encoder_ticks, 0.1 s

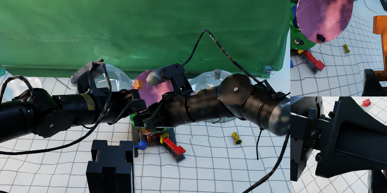R joints 34 77 -59 52 37 -45, 258 -1 249, 30 77 -57, 79 -53 -31, 15. L joints -47 71 -54 9 14 -60, 281 17 264, 64 -62 -46, -19 -71 68, 21. Camera -228 -36 718, 76 5 -64, 6 -100 0
2436,2919,1376,2635,2468,1541,15,1514,2859,1437,2148,2206,1367,21

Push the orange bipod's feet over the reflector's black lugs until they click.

2430,2913,1378,2633,2476,1542,14,1514,2859,1437,2148,2206,1367,14
